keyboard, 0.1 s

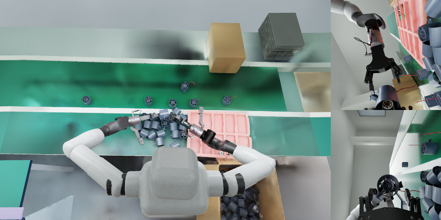R 35 1135 350, -85 0 53, 0 100 0, 69. L -30 1134 361, 98 0 22, -6 97 25, 23. Camera 1347, -1 95 32, 100 1 0

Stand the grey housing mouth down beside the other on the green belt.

R> a3 w1 L> x23
